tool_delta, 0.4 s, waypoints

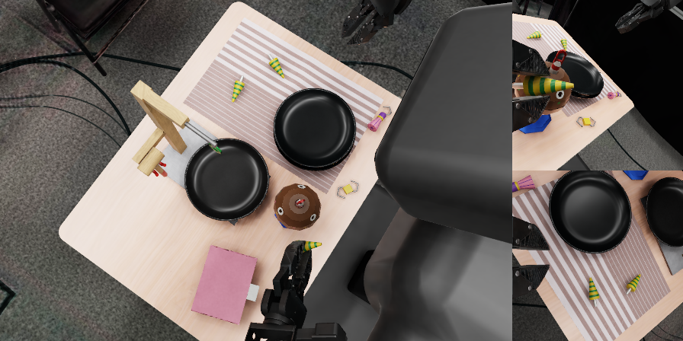R 209 855 491, -38 91 -19, -44 0 90, 19. L 93 870 17, 32 47 82, 48 67 -57, 26. Camera 1058, 0 98 21, 100 0 0

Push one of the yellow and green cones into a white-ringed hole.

R500500500500500500501 L519518540484545522474
